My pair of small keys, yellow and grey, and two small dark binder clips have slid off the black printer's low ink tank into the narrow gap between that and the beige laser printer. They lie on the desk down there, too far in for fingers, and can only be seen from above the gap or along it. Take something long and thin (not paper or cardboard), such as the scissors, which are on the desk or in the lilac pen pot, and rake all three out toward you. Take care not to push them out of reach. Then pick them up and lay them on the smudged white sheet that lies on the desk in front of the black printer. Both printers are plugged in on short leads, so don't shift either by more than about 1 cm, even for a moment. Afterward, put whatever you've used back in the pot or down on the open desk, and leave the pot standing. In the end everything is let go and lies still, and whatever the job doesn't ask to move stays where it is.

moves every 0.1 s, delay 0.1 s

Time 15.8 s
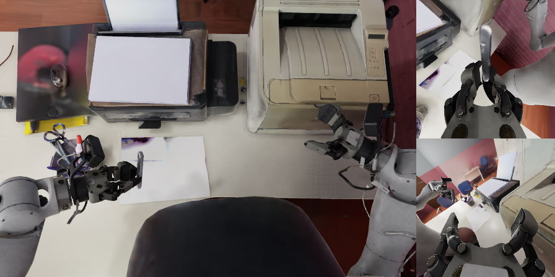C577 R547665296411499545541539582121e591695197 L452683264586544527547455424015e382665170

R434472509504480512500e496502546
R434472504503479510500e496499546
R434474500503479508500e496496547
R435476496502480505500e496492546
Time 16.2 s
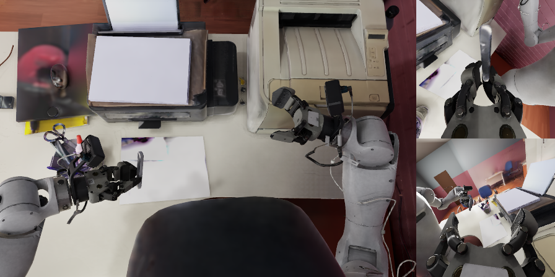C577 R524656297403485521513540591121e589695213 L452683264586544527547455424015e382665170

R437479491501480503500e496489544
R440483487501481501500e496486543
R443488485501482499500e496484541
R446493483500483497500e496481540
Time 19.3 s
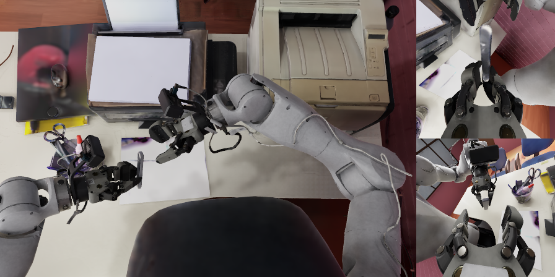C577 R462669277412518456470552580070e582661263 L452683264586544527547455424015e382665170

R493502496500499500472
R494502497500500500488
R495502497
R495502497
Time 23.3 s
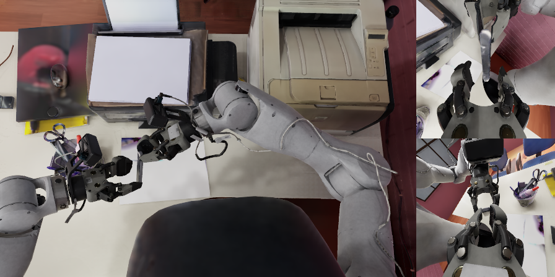C577 R455670272412518455470552580016e577664263 L448678268586543529547458422055e379662174

L444411551521499504500e474470539
L452403541522499504500e478468534
L470427523517499503500e486476522
L487467509508499502500e494488509
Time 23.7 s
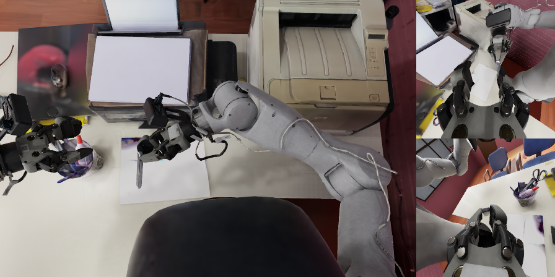C577 R455670272412518455470552580016e577664263 L431647282584538539549480415055e372654184

L497493502
hold
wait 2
R499498499498501500490e501498501
R495493498495503499490e503492503
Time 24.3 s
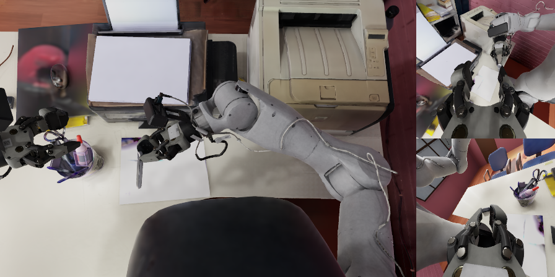C577 R455670272412517455470552580016e577664263 L429642283583537541549484414055e371652186

R491488498491505498490e505483506
R489486500488508497490e507475509
R488492505486513494490e510468510
R491502512484517490490e512462509
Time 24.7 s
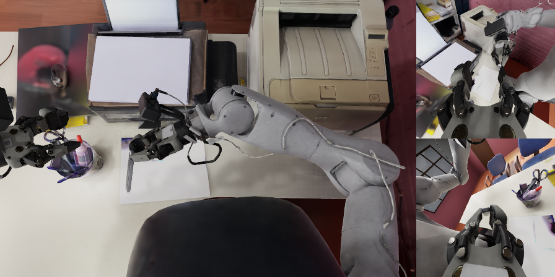C577 R450665273408514463480566573016e579657265 L429642283583537541549484414055e371651186

R499515520484521486490e513457507
R509529531485526482490e514455504
R524542539487529479490e515454501
R541551543490531477490e515454497
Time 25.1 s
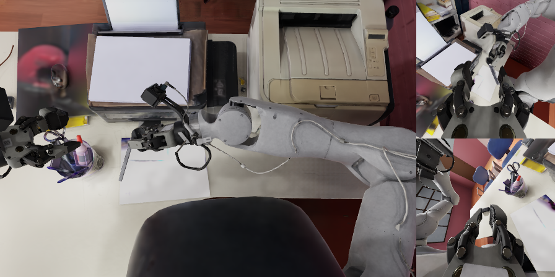C577 R451675285405532496526582550016e585638268 L429642283583537541549484414055e371651186

R558554544493532475490e515456494
R570551541496530474490e514460491
R575543534498526476490e512466490
R570532526499522479490e510472490
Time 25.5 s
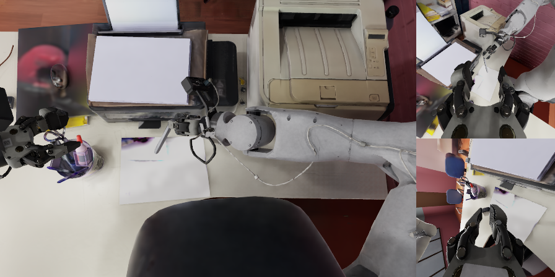C577 R476697303429564531571567522016e590623266 L429642283583537541549484414055e371651186

R557521517500517484490e508479492
R535510509500509491490e505488494
R515504503500503496490e503495497
R504500501
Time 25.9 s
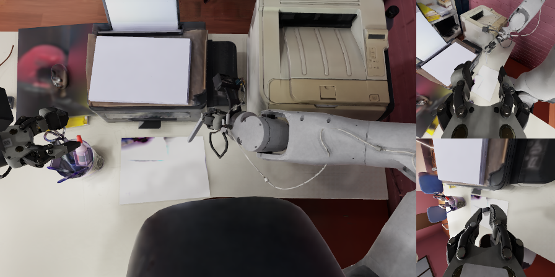C577 R491703308446574541583555510016e592617264 L429642283583537541549484414055e371651186

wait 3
R500501501e499500501
R500505503500503499490e494500503
R500511505500507498490e487499507
R500518505499509496490e479498510
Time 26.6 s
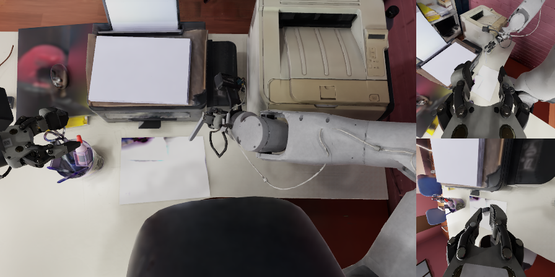C577 R492704310449574544584554505016e589616265 L429642283583537541549484414055e371651186

R502524506499511494490e472498513
R506526507501513491490e467498514
R510528506502514488490e462499513
R515528505503514486490e458499512
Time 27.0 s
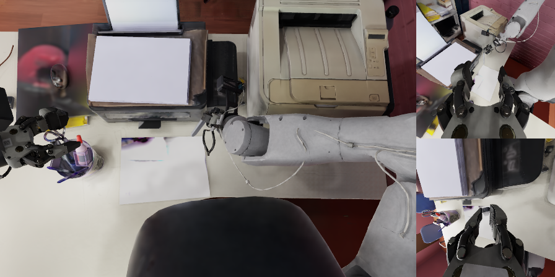C577 R494713313465578552588546490016e579616268 L429642283583537541549484414055e371651186

R520526504505514484490e456500510
R524521503506514482490e454501508
R526515501507513480490e454501505
R526507500509511479490e455502502
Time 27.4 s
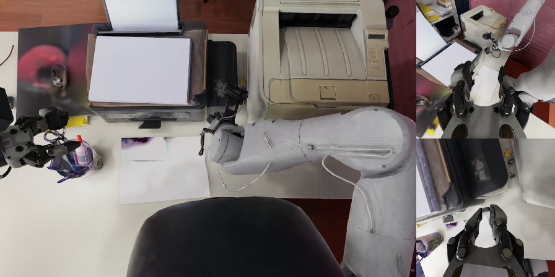C577 R506723316502577564592523469016e560616271 L429642283583537541549484414055e371651186

R524501498509509480490e458503500
R521496497509508482490e462503497
R518492498509507483490e466503496
R513491497507505486490e472503496
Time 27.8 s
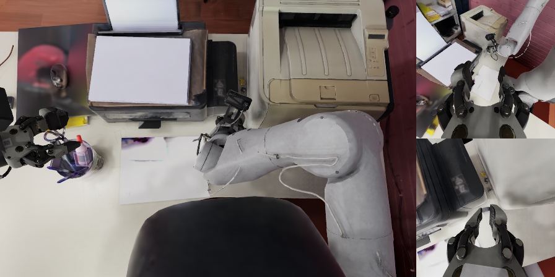C577 R517722316531563572591503458016e546616271 L429642283583537541549484414055e371651186

R508492497505502490490e480502496
R504495499503501494490e488501497
R501498500502500497490e494501499
hold
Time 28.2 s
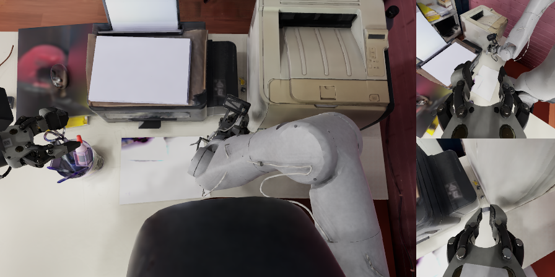C577 R520720315538556574590497456016e539617269 L429642283583537541549484414055e371651186

hold
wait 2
R502500506501500499490
R504500512501499497490
R506500514501499496490
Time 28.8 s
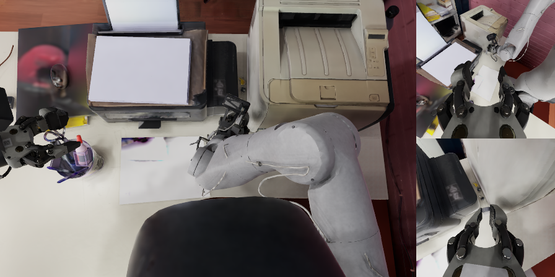C577 R520719317539554575590495456016e539618269 L429642283583537541549484414055e371651186

R506500513502499496490
R505500510502499497490
R503501511
R502501513
